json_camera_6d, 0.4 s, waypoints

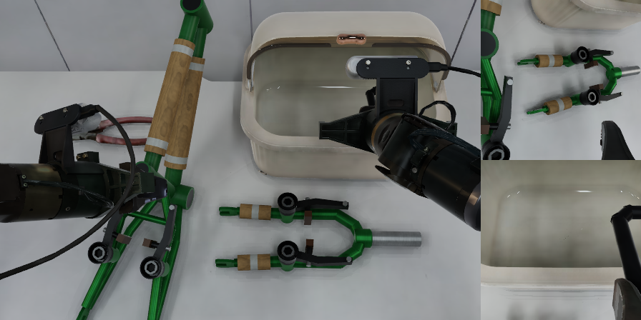R 186 -54 732, 6 -21 98, 100 0 -6, 10. L -114 36 644, 61 3 79, 78 -14 -61, 33. Camera 852, -5 -54 -84
{"right": {"position": [0.186, -0.054, 0.732], "rotation": [-0.010, -0.978, -0.207, 0.998, 0.003, -0.064], "gripper": 0.010}, "left": {"position": [-0.114, 0.036, 0.644], "rotation": [-0.095, -0.990, 0.107, 0.784, -0.140, -0.605], "gripper": 0.033}}

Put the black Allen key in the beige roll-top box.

{"right": {"position": [0.188, -0.071, 0.778], "rotation": [-0.003, -0.976, -0.216, 1.000, -0.005, 0.009], "gripper": 0.000}, "left": {"position": [-0.134, 0.036, 0.644], "rotation": [0.037, -0.998, -0.057, 0.855, 0.061, -0.514], "gripper": 0.034}}
